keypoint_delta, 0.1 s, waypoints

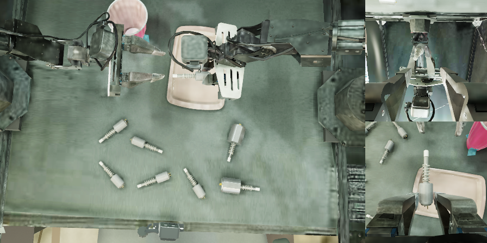R 52 771 248, -45 89 -1, -3 0 100, 21. L -47 749 266, 99 15 -4, 4 1 100, 43. Camera 930, 0 98 19, 100 0 0

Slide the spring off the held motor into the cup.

R500494510496500515499500490 L501498503500497496501498505
